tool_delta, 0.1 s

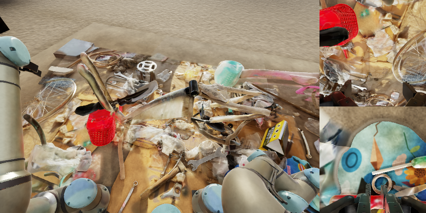R 567 888 158, -8 100 3, -93 -9 37, 20. L -558 396 520, 1 89 46, -100 0 2, 88. Camera 960, 1 76 65, 100 -1 0

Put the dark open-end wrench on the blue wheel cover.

R500500484500500500499
